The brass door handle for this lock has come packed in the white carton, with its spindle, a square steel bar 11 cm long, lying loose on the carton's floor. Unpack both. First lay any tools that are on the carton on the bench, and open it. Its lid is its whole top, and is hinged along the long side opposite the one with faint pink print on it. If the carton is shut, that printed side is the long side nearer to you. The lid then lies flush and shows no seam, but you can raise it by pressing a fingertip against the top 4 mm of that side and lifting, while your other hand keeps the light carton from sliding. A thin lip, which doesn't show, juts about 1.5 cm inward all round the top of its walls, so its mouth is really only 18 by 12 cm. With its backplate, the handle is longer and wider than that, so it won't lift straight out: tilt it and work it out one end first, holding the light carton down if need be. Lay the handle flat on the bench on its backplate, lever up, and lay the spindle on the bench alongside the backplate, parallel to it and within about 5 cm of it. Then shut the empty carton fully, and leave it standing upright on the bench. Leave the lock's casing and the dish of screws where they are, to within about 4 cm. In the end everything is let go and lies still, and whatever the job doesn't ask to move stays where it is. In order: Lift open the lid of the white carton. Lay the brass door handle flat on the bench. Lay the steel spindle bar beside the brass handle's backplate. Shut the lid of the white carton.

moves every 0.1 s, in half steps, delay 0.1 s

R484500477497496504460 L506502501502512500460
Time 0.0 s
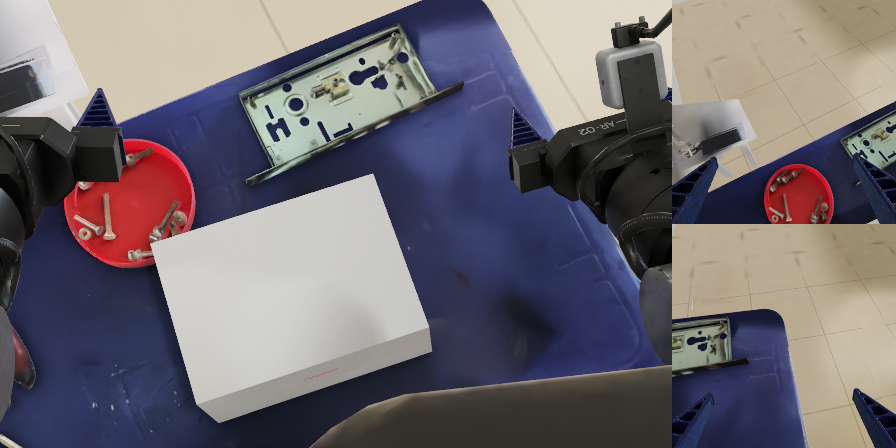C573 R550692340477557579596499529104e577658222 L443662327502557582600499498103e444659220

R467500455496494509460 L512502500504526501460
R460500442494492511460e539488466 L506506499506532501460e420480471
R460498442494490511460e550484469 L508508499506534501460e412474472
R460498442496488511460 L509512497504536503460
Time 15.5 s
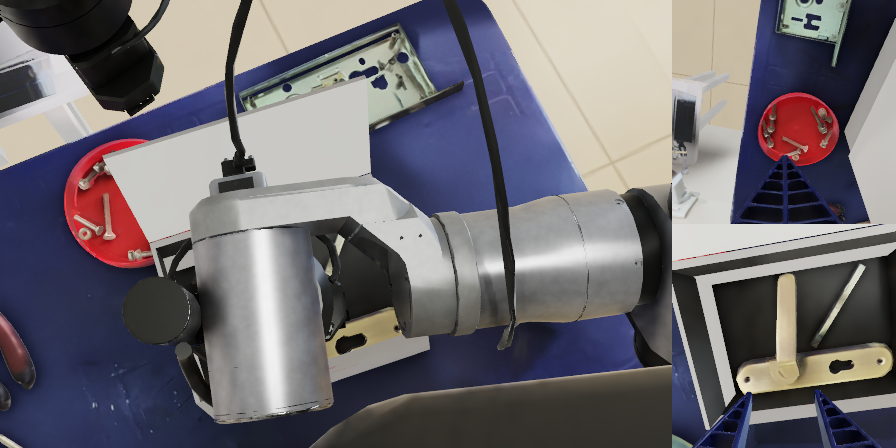C573 R485701290493598520598503519047e553628284 L457684336508599506560500420000e427611274

hold
hold
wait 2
R497526504
R494550509
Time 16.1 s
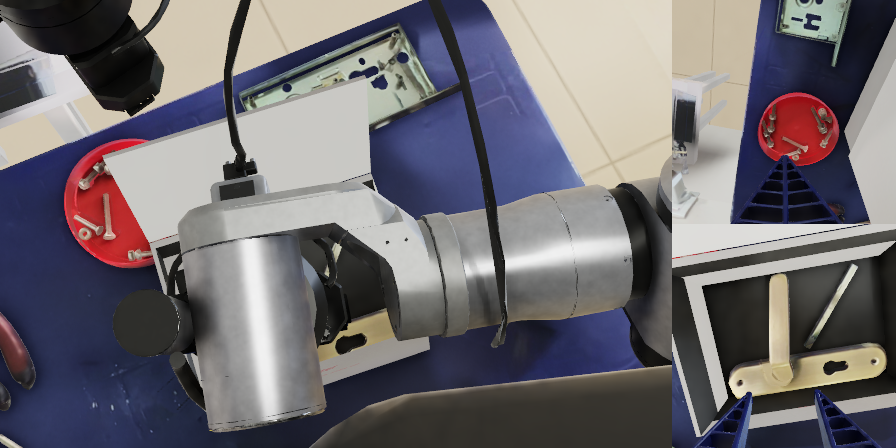C573 R486703291495598522598501519047e551627284 L457684336508599506560500420000e427611274

R499542506
R501534504
R499534506498500500500e492496501
R501536504e490496500
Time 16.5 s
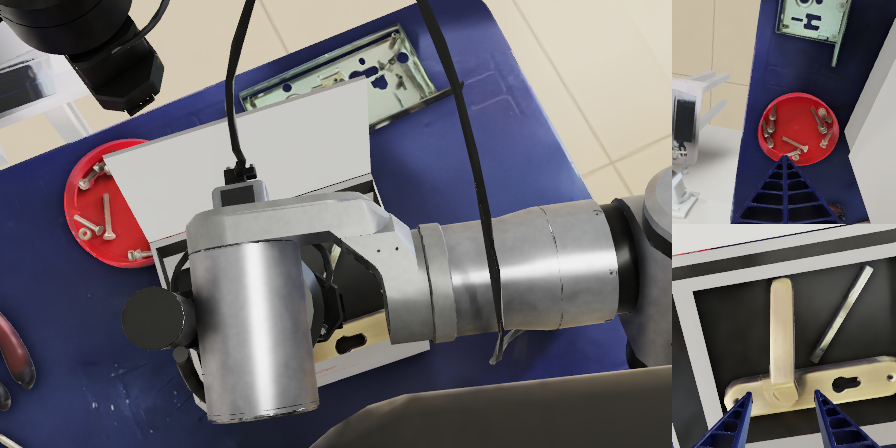C573 R485711292495598521598501519047e551629283 L457684336508599506560500420000e427611274

R500526510
R499518504
R500516502
R498516502
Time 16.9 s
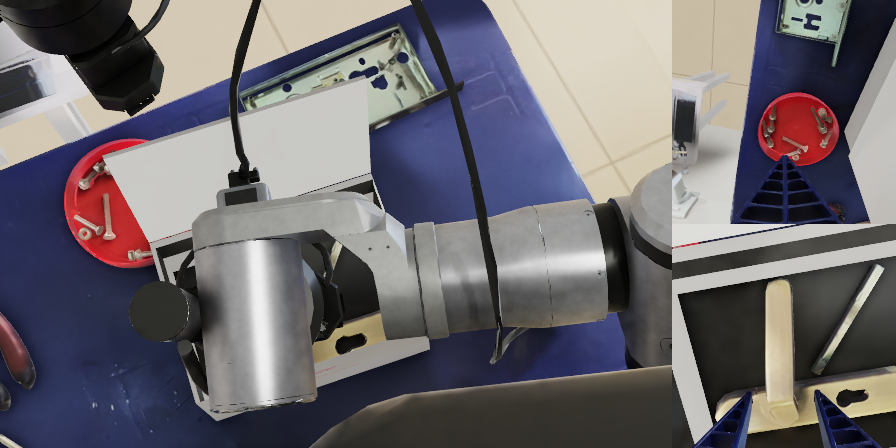C573 R485715293495598521598501518047e550629283 L457684336508599506560500420000e427611274

R500516502
R500514502
R500514502e491494503
R500512502e491492504
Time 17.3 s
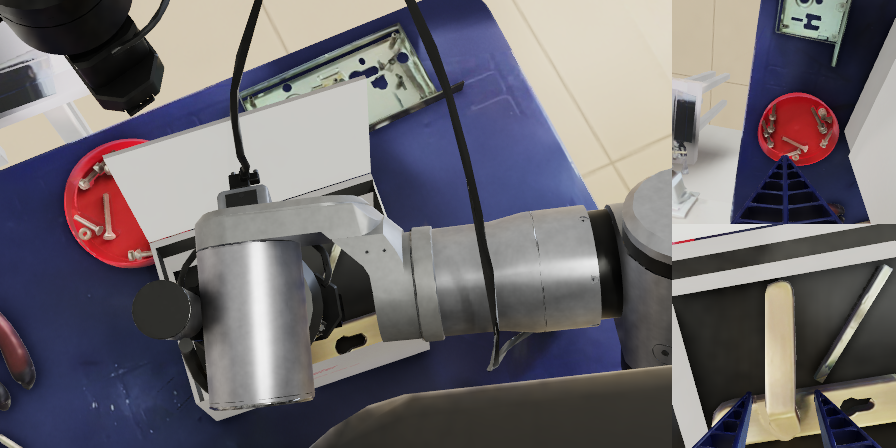C573 R485719293495598520598501518047e549630282 L457684336508599506560500420000e427611274

R500504502
R500502500
R498500500500500500460
R498500500500500500460
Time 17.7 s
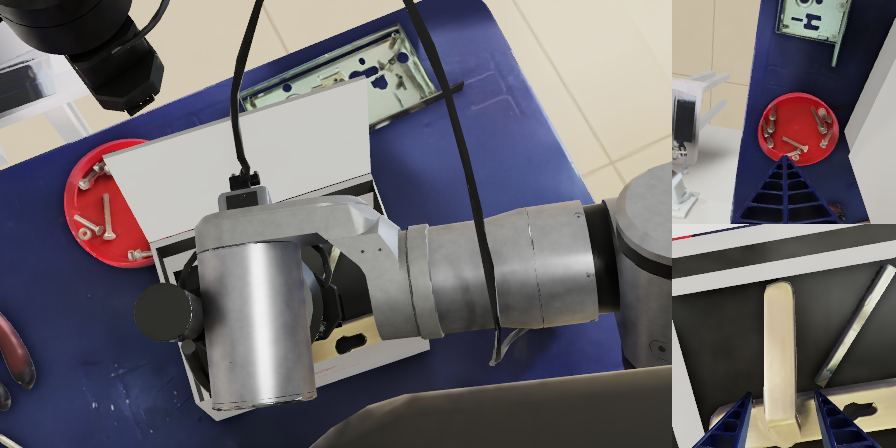C573 R485720294495598521598501519041e548629282 L457684336508599506560500420000e427611274

R498500498500500500466
R500500498500500498476
R500500500500500500476
R500500500500500500476
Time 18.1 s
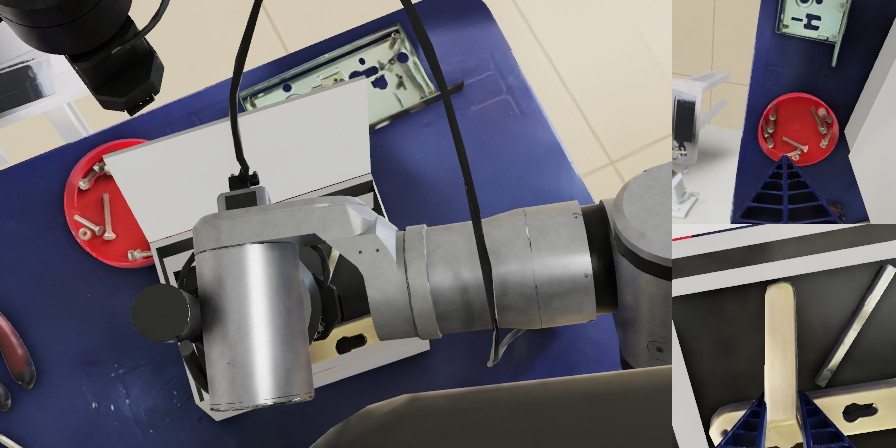C573 R485720294496598521598500518025e548629282 L457684336508599506560500420000e427611274

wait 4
R500494498509500504490
R502488498517500507490
R501484492521498510490
R501482494523498510490
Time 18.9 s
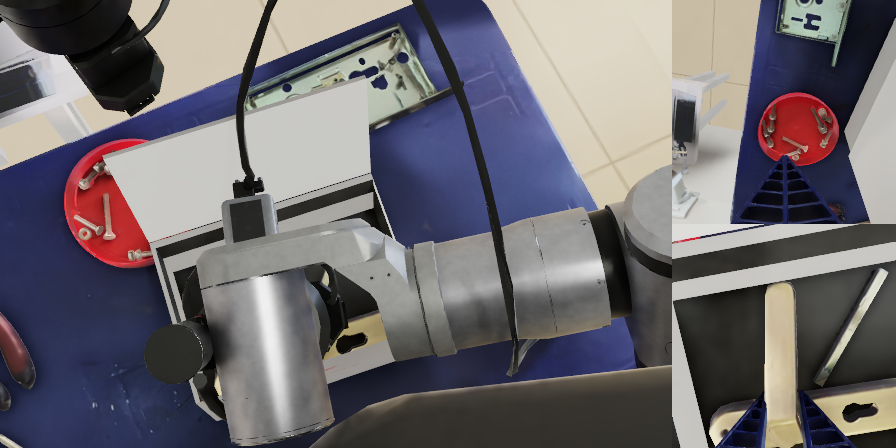C573 R485719294494596527598502518025e550629283 L457684336508599506560500420000e427611274

R501478494521500510490
R502474498518504511490
R501474504518508511490
R501474506518510511490
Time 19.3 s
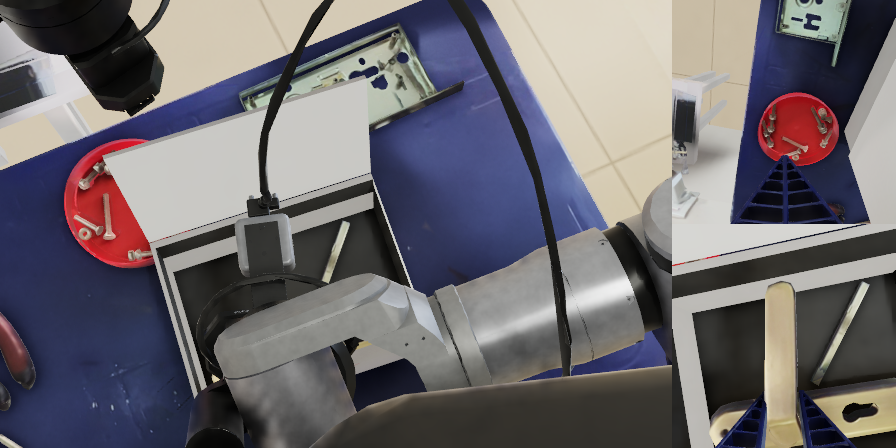C573 R486714294487589543599507516025e554631283 L457684336508599506560500420000e427611274

R500478510514512513490
R501482514510516512490
R503486519508518512490
R500486520508520514490
